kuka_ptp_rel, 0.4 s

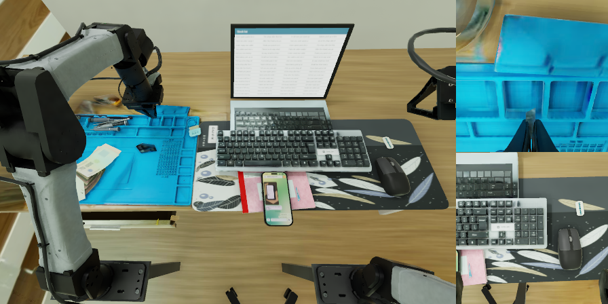R joints -12 77 98 -84 -5 -11, 273 -343 304, 44 -1 -90, 0 -100 1, 98. L joints -7 134 115 -73 0 -8, 444 245 52, -2 0 -100, 2 -100 0, 5. Camera 55 0 564, 45 2 -89, 1 -100 -1

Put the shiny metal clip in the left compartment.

L: PTP_REL {A1 0.00, A2 0.26, A3 -0.40, A4 0.72, A5 0.00, A6 0.00}
L: GRIP(1.2)
